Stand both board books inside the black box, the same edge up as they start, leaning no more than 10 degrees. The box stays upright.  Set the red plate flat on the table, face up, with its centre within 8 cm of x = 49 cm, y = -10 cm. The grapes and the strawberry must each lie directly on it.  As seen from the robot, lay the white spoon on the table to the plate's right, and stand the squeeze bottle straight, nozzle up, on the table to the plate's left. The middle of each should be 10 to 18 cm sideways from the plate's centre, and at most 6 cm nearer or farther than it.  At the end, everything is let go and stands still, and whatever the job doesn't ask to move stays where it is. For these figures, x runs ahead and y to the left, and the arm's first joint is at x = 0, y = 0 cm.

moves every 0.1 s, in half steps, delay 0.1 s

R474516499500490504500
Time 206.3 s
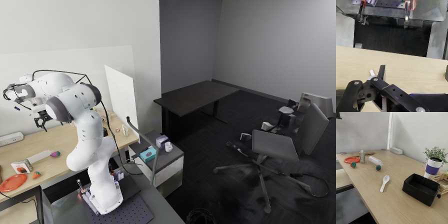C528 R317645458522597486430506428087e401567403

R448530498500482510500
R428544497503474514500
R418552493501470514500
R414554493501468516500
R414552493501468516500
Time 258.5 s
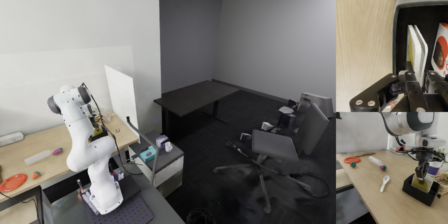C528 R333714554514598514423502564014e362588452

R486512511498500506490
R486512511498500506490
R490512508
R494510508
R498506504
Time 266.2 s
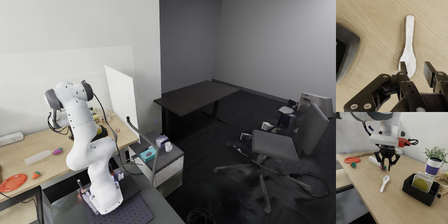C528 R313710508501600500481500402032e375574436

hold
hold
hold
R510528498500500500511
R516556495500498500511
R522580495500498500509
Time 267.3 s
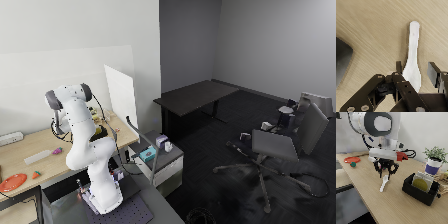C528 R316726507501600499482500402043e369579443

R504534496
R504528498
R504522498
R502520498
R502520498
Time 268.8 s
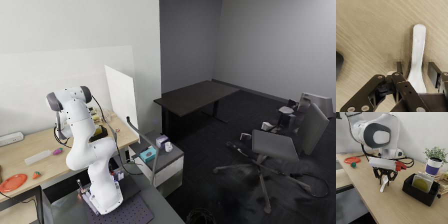C528 R316734507500600499483500402043e366583448

hold
R502500498500500500460
R502500498500500500460
R502500498500500500460
R502500498500500500469
R502500498500500500479
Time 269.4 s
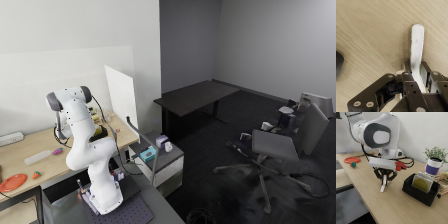C528 R316734507500600499483500402019e367582447

R502500498500500500481
R502500498500500500481
R502500498500500500481
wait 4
R504454498500504500490
R504408500500508500490
R524370509500520500490
R545346518500530498490
R546380512500528498490
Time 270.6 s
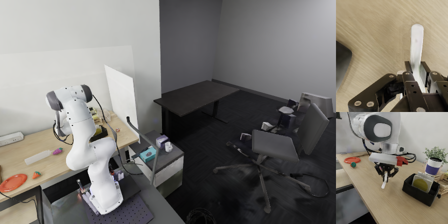C528 R318720510499600501476500403019e371578442

R536422501498520498490
R522464489498512496490
R512488488496508496490
R506494490496506496490
R504492494498506496490
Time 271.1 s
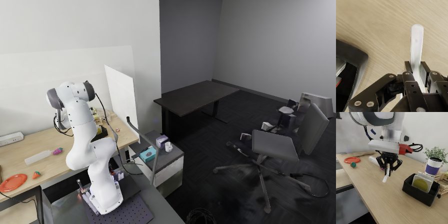C528 R321714510499600500471500404019e377574437

R502490496498506496490
R500490500
R498490502
R498492506
R500496506
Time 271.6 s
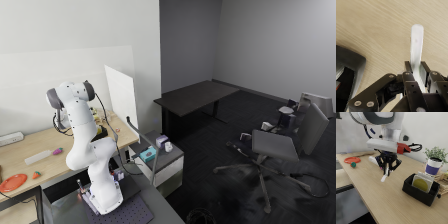C528 R321712509500600499468499405019e377574436

R500500506
R502502504
R502502502
R500504502
hold
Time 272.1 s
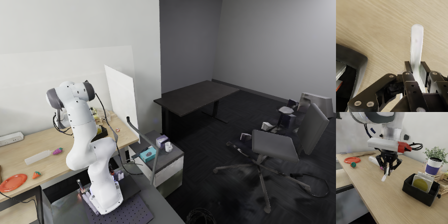C528 R321712510500600499469500405019e377574436

hold
hold
hold
hold
hold
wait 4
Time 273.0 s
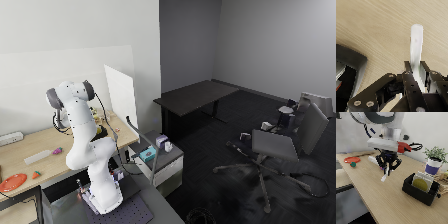C528 R321713510501600499469500405019e377574437

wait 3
R525492513502506500490
R551486528502514500490
R574478541500522500490
R563478532500518502490
R567484529500518502490
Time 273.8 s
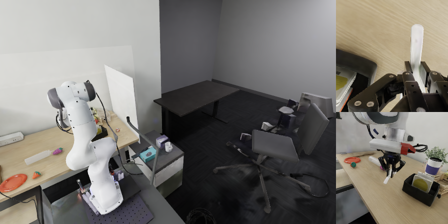C528 R330712516501600500460501408019e379574438

R571492527500520502490
R581500529498524502490
R565500518498518502490
R565508518498520502490
R567516519498520502490
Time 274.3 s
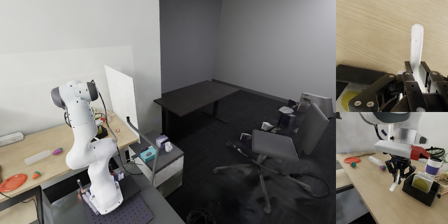C528 R341712523502600501450501413019e381574439

R575522527498524502490
R559520520498520504490
R557524526500520504490
R557526532502522506490
R566530542502526506490
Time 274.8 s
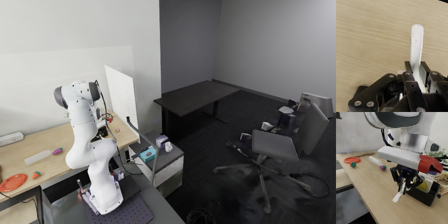C528 R355715528503600499439501421019e383575443

R551524534502520506490
R553530538502520504490
R554534540502522504490
R558538542502522504490
R549534538502520504490
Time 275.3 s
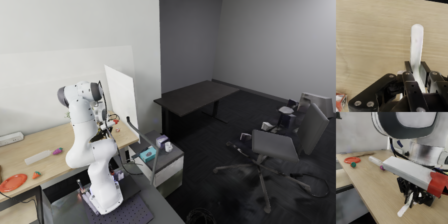C528 R366720533502600498429501429019e383577447

R533540529504514504490
R517544521504510506490
R507544514504506506490
R504542512502504506490
R502536512
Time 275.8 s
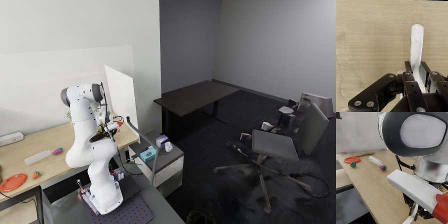C528 R371728536503600499424501435019e382581453

R502528512
R502524512502500506490
R502522510504500506490
R502522510504500506490
R502520508
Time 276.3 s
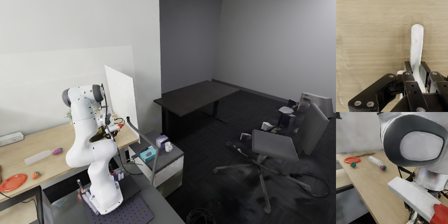C528 R372731537502600499423501436019e381583456

R500516508
R500510508
R498504508
R498502506
R498502506
